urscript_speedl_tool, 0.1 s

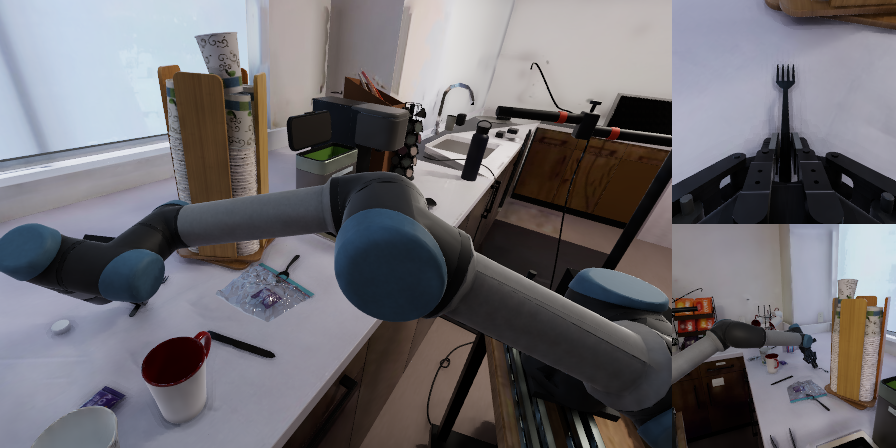R -387 513 532, 4 82 57, 100 0 -7, 12. Camera 536, 4 48 87, 100 -8 0

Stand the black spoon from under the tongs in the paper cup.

speedl(in_tool([0.001, -0.009, -0.013, 0.00, 0.00, 0.00]), a=5)
rq_move(255)
